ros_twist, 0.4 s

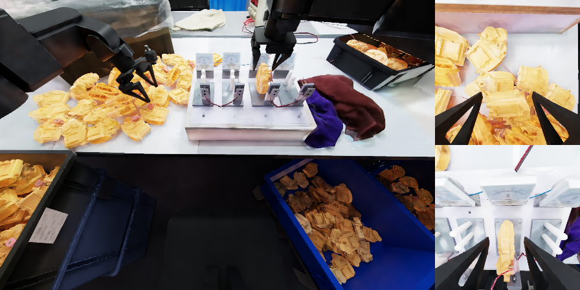R 657 -122 680, 10 1 -99, 2 -100 -1, 59. L 635 266 601, -8 -39 -92, -100 4 7, 87. Base. Camera 219 27 935, 50 0 -86, 0 -100 0

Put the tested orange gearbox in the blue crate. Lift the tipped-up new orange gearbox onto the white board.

right_twist: {linear: {x: -0.004, y: -0.003, z: -0.017}, angular: {x: -0.02, y: 0.02, z: 0.01}}
right_gripper: {position: 0.060}
left_twist: {linear: {x: 0.000, y: 0.000, z: 0.000}, angular: {x: 0.00, y: 0.00, z: 0.00}}
left_gripper: {position: 0.088}
cmd_vel: {linear: {x: 0.000, y: 0.000}, angular: {z: 0.000}}
